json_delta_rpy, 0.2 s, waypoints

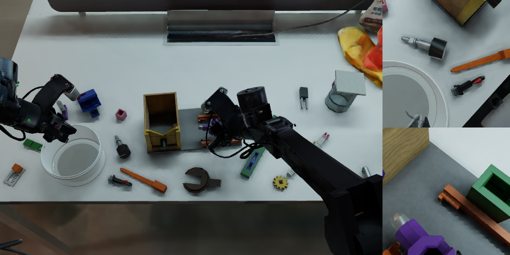R 469 -39 78, 46 52 -72, 75 -66 1, 28. L 367 294 192, 26 -45 -86, -61 -76 21, 0. Camera -4 -5 852, 51 4 -86, 6 -100 0

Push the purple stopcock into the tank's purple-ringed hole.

{"right": {"position": {"x": 12.7, "y": 15.9, "z": -17.8}, "rotation": {"roll": 0.1, "pitch": 0.0, "yaw": 3.8}, "grip": 0.00}, "left": {"position": {"x": 27.1, "y": -17.5, "z": -8.6}, "rotation": {"roll": 5.3, "pitch": 3.2, "yaw": 3.1}}}
